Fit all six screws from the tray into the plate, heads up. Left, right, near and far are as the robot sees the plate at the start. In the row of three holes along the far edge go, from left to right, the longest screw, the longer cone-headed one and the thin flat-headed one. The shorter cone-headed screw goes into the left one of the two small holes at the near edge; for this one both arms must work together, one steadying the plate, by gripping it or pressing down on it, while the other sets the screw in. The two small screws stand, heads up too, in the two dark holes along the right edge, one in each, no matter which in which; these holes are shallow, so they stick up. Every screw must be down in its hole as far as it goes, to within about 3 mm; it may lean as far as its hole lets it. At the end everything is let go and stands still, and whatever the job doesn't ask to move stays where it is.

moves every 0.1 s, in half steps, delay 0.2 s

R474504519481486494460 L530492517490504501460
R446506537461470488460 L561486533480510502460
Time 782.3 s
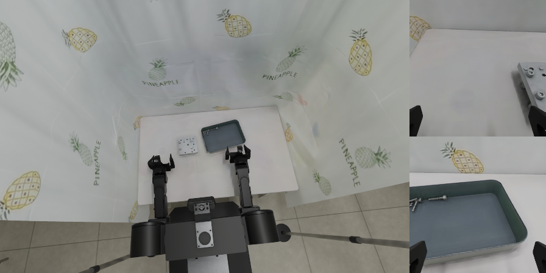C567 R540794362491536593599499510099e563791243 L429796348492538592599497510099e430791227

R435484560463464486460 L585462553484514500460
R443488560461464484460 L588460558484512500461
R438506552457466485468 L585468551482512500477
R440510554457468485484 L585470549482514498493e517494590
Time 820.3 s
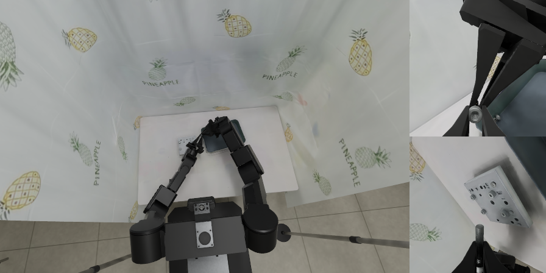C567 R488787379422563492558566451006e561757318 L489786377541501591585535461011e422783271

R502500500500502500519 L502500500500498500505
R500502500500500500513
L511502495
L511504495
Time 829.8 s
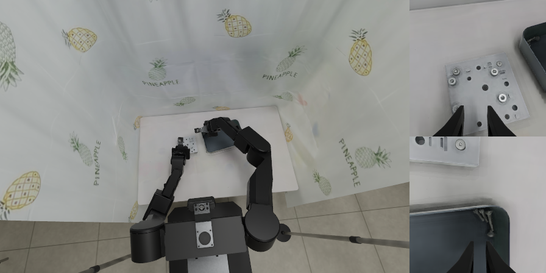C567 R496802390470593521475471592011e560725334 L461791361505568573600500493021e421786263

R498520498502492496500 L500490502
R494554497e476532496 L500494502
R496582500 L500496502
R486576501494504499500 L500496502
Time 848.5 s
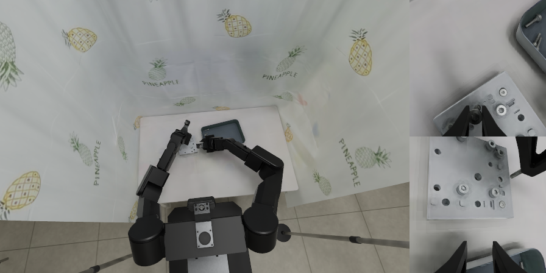C567 R486804370436571529490454588023e580745320 L464800382516587547591505459011e415767293

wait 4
L500500500
L500502496
L500508496
L503512494
L503520492
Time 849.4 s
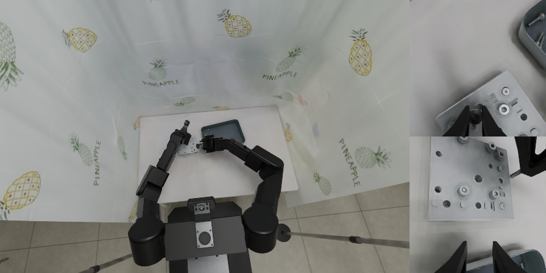C567 R486804370436571529489454588023e580745320 L463800382516587547591505460011e414767292

L501524492
L501524492
L501514492
L503508494
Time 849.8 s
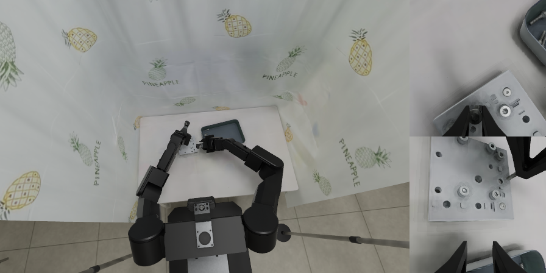C567 R486804370436571529489454588023e580745320 L463802382516587548591506460011e414768292

L505506494
L503506494
L505506494
L502506496
L502504496
hold
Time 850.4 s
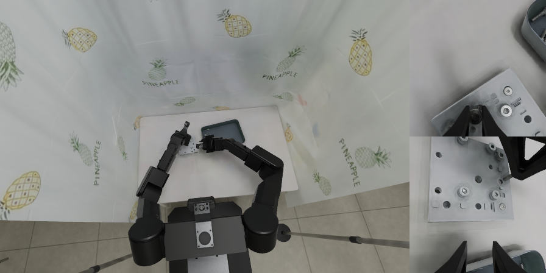C567 R486804369436571529489454588023e580745320 L463804381515587547591506460011e414768292

hold
hold
hold
hold
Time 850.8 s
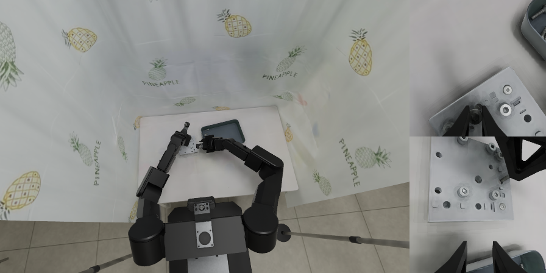C567 R486804369436571529489454588023e580745320 L463804381515587547591505460011e414768291

L504498498
L506498499
L506500499
L504500498
hold
L504500498
L504498500
L504498500
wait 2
L502504500
L504510500
L504510500
L504508498
L502506498
L504506498
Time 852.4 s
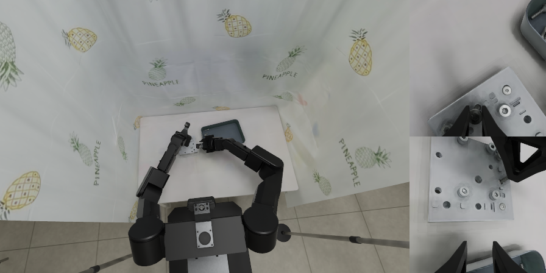C567 R486804369436571529489454588023e580745320 L463805381515587547591506460011e415768291

L504506498
L504506498
L502502500
hold
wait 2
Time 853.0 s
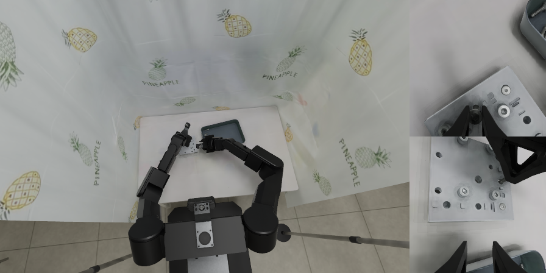C567 R486804369436571529489454588023e580745320 L464806380516587547591505460011e415769291

hold
L500506500
L502512500
L502520498
L502522496
L500516496
L500508496
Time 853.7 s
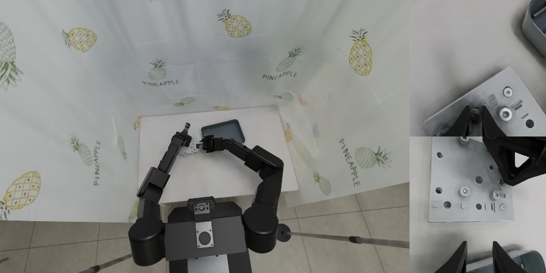C567 R486804369436571529489454588023e580745320 L464808381516587547591505460011e415769291

R543496511500500496494 L500502498500500500514
R586490523499502492494 L502500498500500500511
R583492567501508472490 L501476506500500500507
R554496598501510454494 L501450512
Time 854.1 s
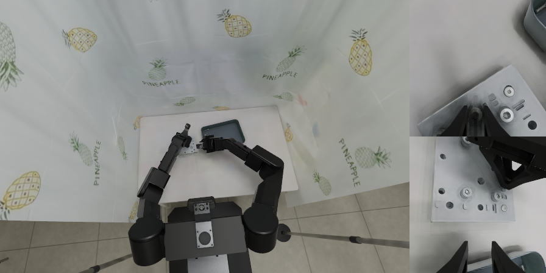C567 R488803369436571527488455589019e579743321 L464809381515587547592505460018e415769291

R496492612499508450500 L495434489515488494500
R480496613497508447500 L489418467532474487500
R498518574497510468500 L487430434534474485500
R520534536499512488500 L477456417530474487500
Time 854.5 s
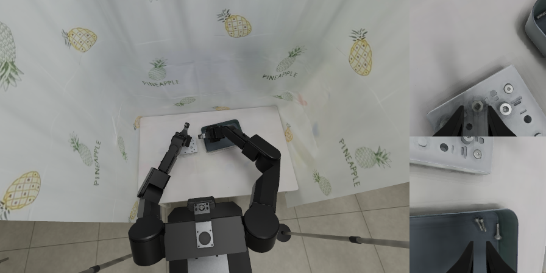C567 R495801386462588529477461589011e572733328 L463802379513585551594506467021e415771288

R544576507497508494500 L472446427532472487500
R536604500497506494500 L477432431533472487500
R517582510495506493500 L488450459521484492500
R492548517 L500474484507498495500
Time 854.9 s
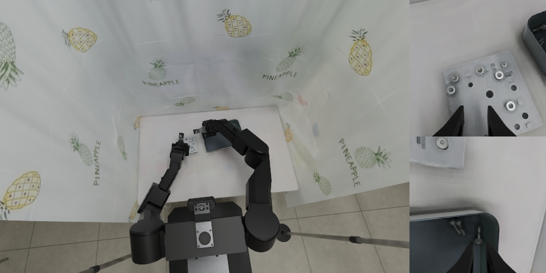C567 R494807394470590531476462589011e558730333 L460795365506572570599503489021e415781271

R496516522e460504502 L496484504
R516502518502504496500 L493486505
R519502510500506500500 L493486505
R521506506 L493486505
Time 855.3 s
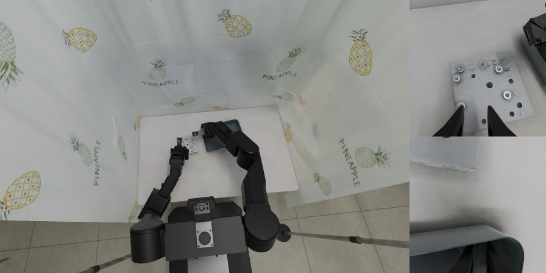C567 R491815395471592528474464590011e549732333 L459792360504568573600501493021e415783265

R517506506 L493486505
R518506504 L497488506
R516504504 L495492506
R510502503 L496496502
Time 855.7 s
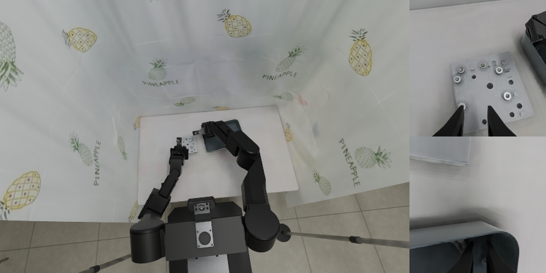C567 R492815395472592529475464590011e549732333 L459791361505568573600500493021e415783265

R506504501
hold
hold
hold
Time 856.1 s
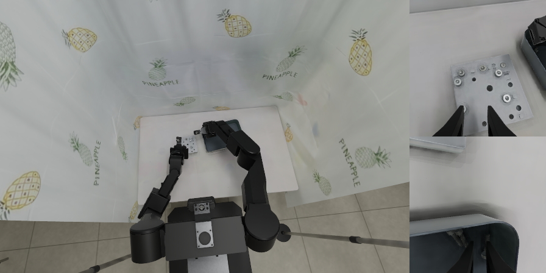C567 R494815396473592529476464590011e550732333 L459790361505567574600500493021e415783266

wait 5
R500502504500502500500
R501504510500506498500
R501504510
R491500509500504498500
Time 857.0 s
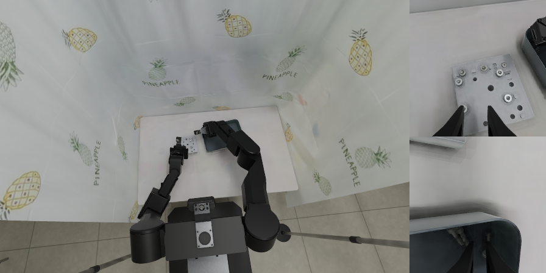C567 R495816397474592529477464591011e550733333 L459790361505567574600501493021e415783266

R493498513502504498500
R495496512
R497496506
R496494504
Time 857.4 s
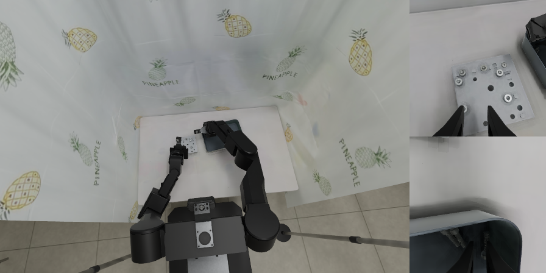C567 R495817398476592530480465591011e547733333 L459790361505567574600501493021e415783266

R494494503
R494494503
R494496503
R496496504
R500494504
R502496504
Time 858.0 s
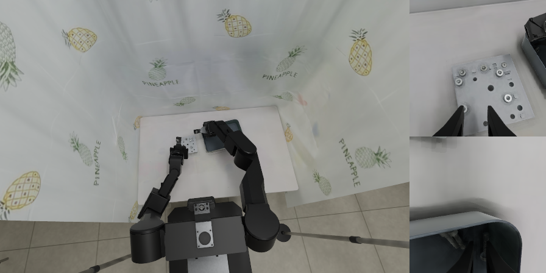C567 R495818398476592530480465592011e546733333 L459790361505567574600501493021e415783266

R500498500
hold
hold
hold
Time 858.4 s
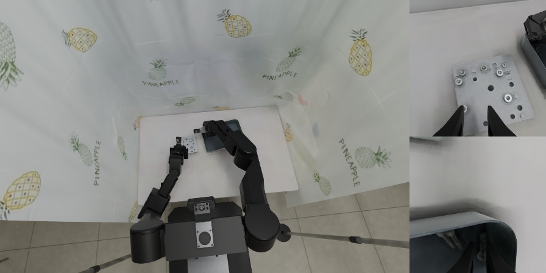C567 R495817399476592531480465591011e545732333 L459790361505567574600501493021e415783266

R500506504500496500500
R497512508500494500500
R503510510
R503510506
R506512503
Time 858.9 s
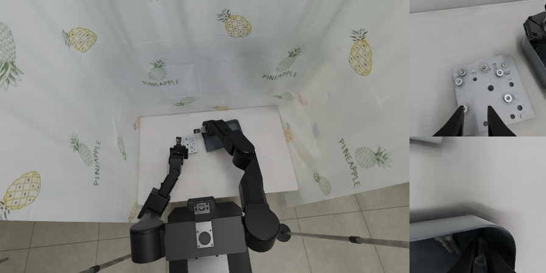C567 R494818399474592530478464591011e543732333 L459790361505567574600501493021e415783266

R506512499
R503512494
R501510492
R501508494
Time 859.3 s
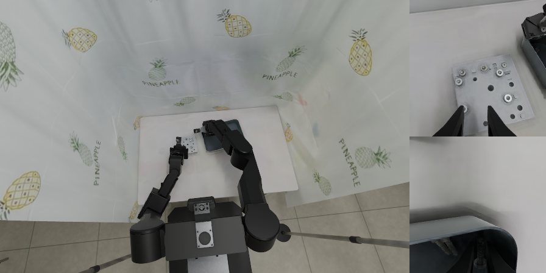C567 R494819400474592530478464591011e541732333 L459790361505567574600501493021e415783266

R501508490
R499508486
R497508486
R501510488
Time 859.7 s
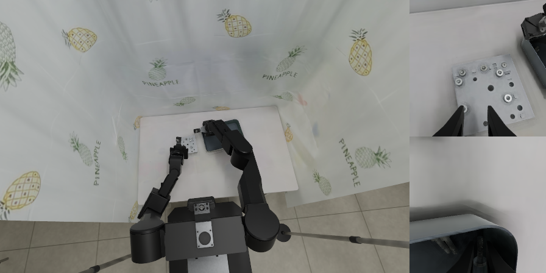C567 R495819400476592532478463590011e541732333 L459790361505567574600501493021e415783266

R501508492
R501508492
R501508492
R501508492
R501506494
R501506494
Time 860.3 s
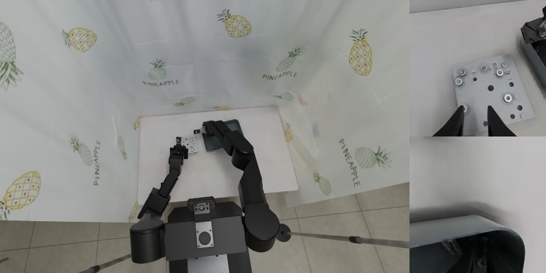C567 R495819399476592531477463590011e542732333 L459790361505567574600501493021e415783266

R500506496
R500504496
R500504496
R500504496
R500504498
R500504498
R502504498
hold
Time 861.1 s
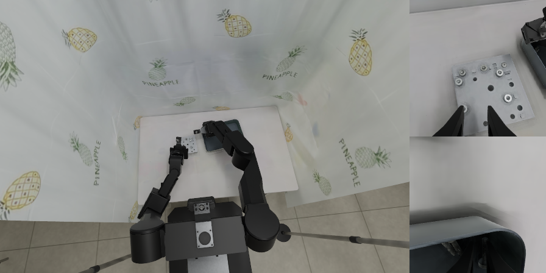C567 R495819399475592531478463590011e543733333 L459790361505567574600500493021e415783266

R498502498
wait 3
R502494504
R501486510
R501484514
R498484516
R498490516
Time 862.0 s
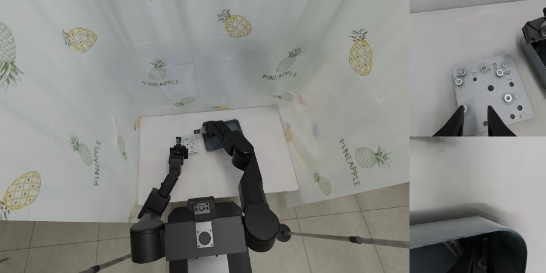C567 R494819399475592530478464591011e543732333 L459790361505567574600500493021e415783266

R498494516
R501498510
R504502504
hold
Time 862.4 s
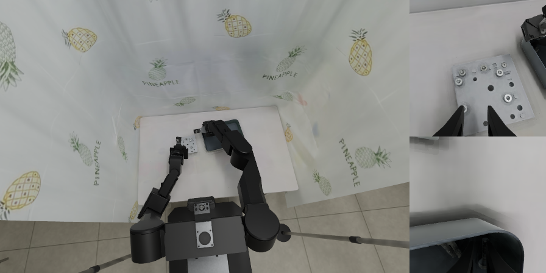C567 R494819400474592529479465591011e541732333 L459790361505567574600500493021e415783266

hold
R500502500500498498495
R500502500500498498495
R504502500500498496495
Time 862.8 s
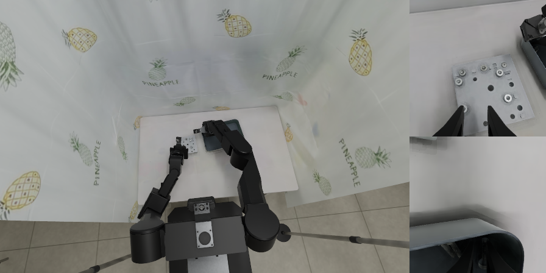C567 R494819400474592530479464591009e540732333 L459790361505567574600500493021e415783266

R506504501
R504504500
R506504503
R506502503
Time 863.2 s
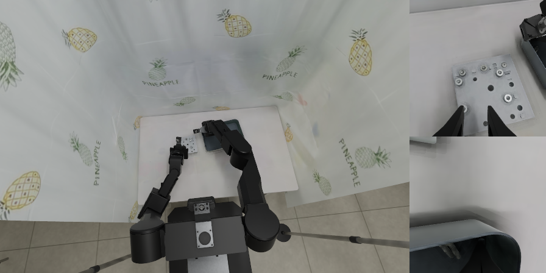C567 R493819400474592530478464591000e540732333 L459790361505567574600500493021e415783266

R508502497
R511500491
R505496486
R503494488
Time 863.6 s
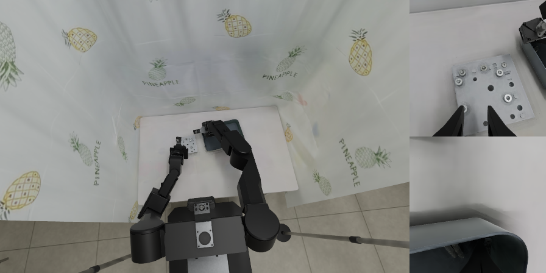C567 R495820399477592530477465591000e540732333 L459790361505567574600500493021e415783266

R501488488
R499482486
R498472484
R494460485503498506500
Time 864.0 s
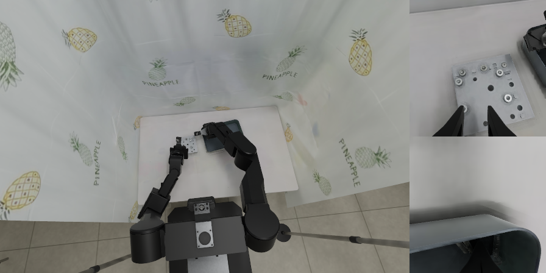C567 R496820396478593530476465591000e547734333 L459790361505567574600500493021e415783266

R491420487503498506500
R489384489503498506500
R481404504509496509500
R480438516509496509500
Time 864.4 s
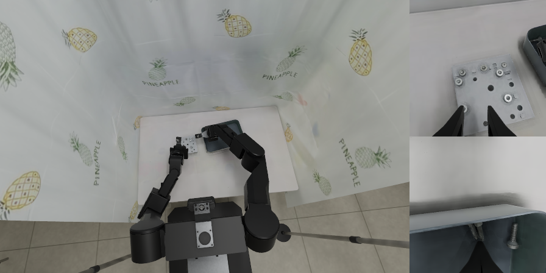C567 R499818390480594527477468592000e556736331 L459790361505567574600500493021e415783266

R486466515506498505500
R490472517506500505500
R490472517506500505500
R490472517506500503500
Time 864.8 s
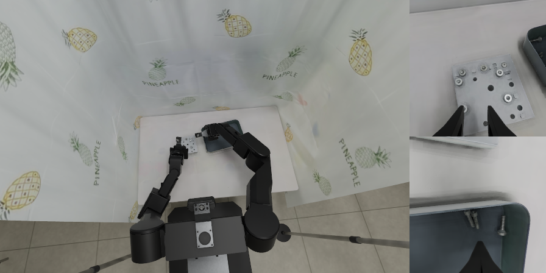C567 R498810388478593528477467592000e562735331 L459790361505567574600500493021e415783266

R490474515
R495482510
R498494502
hold
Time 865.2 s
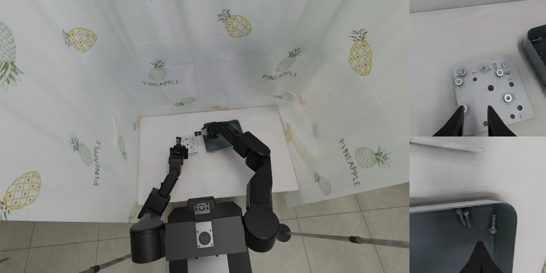C567 R497806390477593530477465591000e562733331 L459790361505567574600500493021e415783266

hold
hold
R505512515511504495517
R509524529519510490517
R508522515511506491513
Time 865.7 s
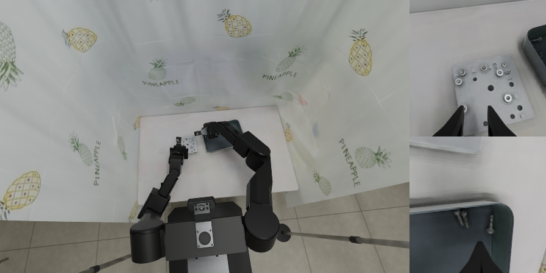C567 R497806391477592532478463590002e562733331 L459790361505567574600500493021e415783266

R502532502507502493500
R509536511511506489500
R513538511509506489500
R510530501503502492500
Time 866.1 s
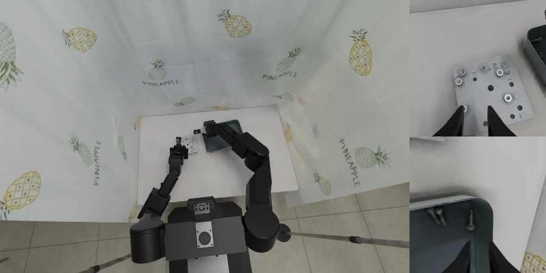C567 R497806397482588544481453586016e561734331 L459790361505567574600500493021e415783266

R508526501
R508526505500502496500
R510528505501502494500
R506528501
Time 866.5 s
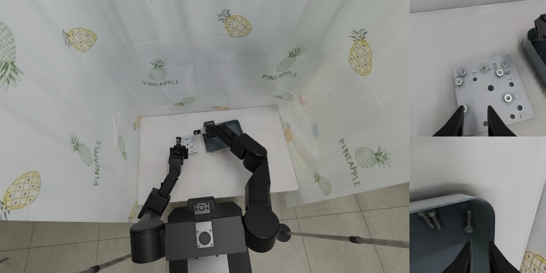C567 R498810399485587547481451585016e558736331 L459790361505567574600500493021e415783266

R508530501501502494500
R510530501501502494500
R508526497
R508518497
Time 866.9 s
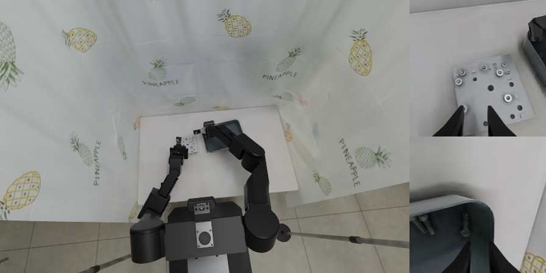C567 R498812400486586549482449584016e556736331 L459790361505567574600500493021e415783266

R508514497
R506514497
R506514497
R506514497
R504510496
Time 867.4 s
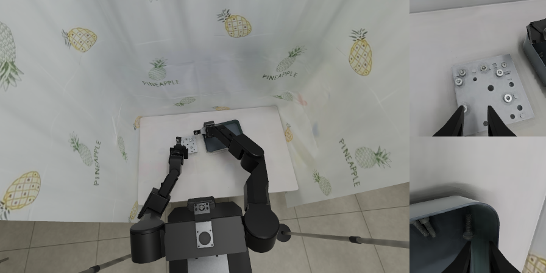C567 R498813400486586548482450584016e555737331 L459790361505567574600500493021e415783266

R502506498
hold
hold
hold
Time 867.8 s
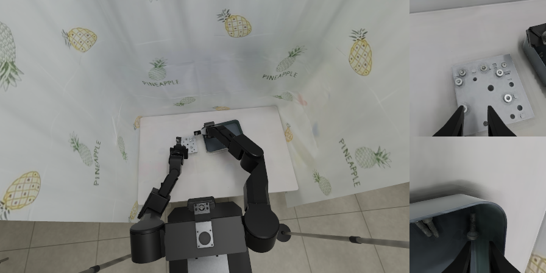C567 R499815400487587548481450585016e555737331 L459790361505567574600500493021e415783266

hold
R502508498
R504516498
R504514496
R502512500
R499510506
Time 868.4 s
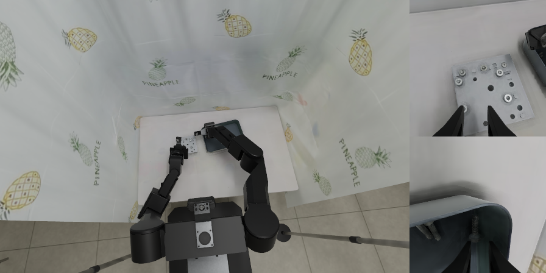C567 R499816400487587548481450585016e554738331 L459790361505567574600500493021e415783266

R501508506
R502506504
R503508506
R502508504
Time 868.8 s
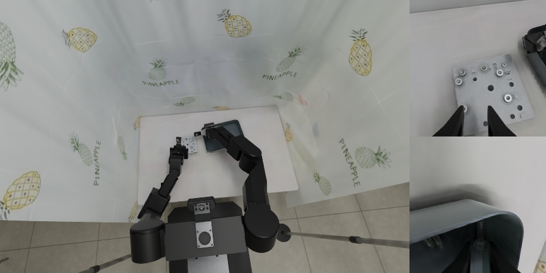C567 R499818400487587548481451585016e553738331 L459790361505567574600500493021e415783266

R502508500
R502506500
R502506498
R504506498
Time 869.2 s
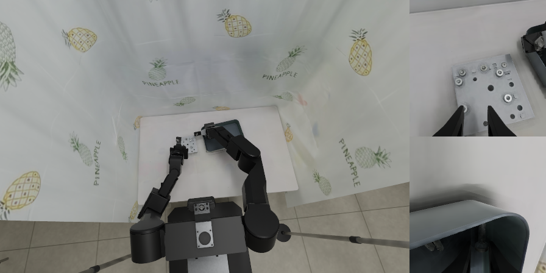C567 R499819401487587548481450584016e551738331 L459790361505567574600500493021e415783266

R504506496
R504506496
R504506498
R504506496
R504506496
R504506496
R502506496
R502504496
R502504498
R502504498
R502502500
R502500502
R504500502500500500495
R504500502500500500495
R504500502500500500493
R502500502500500500494
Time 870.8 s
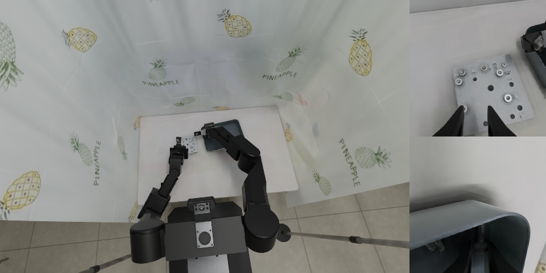C567 R499819401487586548481450584013e551738331 L459790361505567574600500493021e415783266

R504498502500500500495
R504498502500502498495
R504498502500502498495
R509492491498500500505
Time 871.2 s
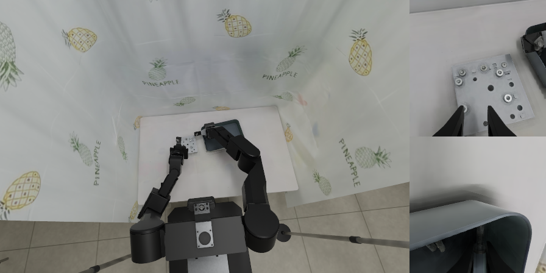C567 R499820401487586548481450584011e552738331 L459790361505567574600500493021e415783266

R516484482
R523484474490502503500
R523484472481502504500
R514482477479502504500
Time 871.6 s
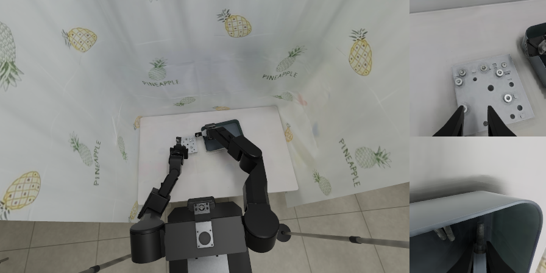C567 R502819398489588546480453586011e554738330 L459790361505567574600500493021e415783266

R518482482480504502500
R524482486480506502500
R527482489480506502500
R528492499484506500500
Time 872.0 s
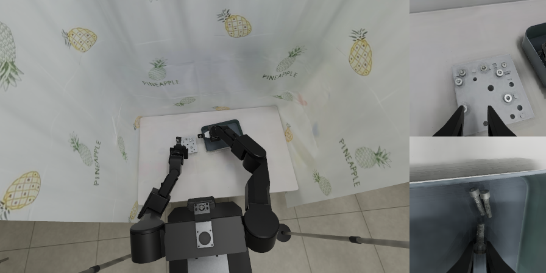C567 R506820391490595530481468593011e558737330 L459790361505567574600500493021e415783266

R521500506490506501500
R511498507496506500514
R501496506500504500509
R494494503502500502505
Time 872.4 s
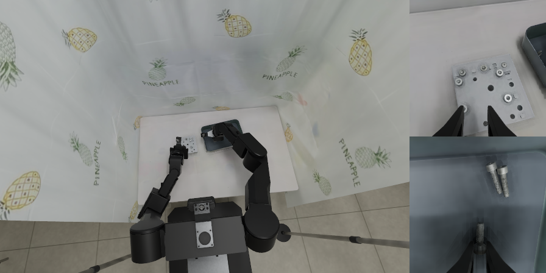C567 R511820389491598520484479596013e559736331 L459790361505567574600500493021e415783266

R492494501
R494494501
R492494501
R492492501
R494490501
R486490499500500498500
R478490498500500496500
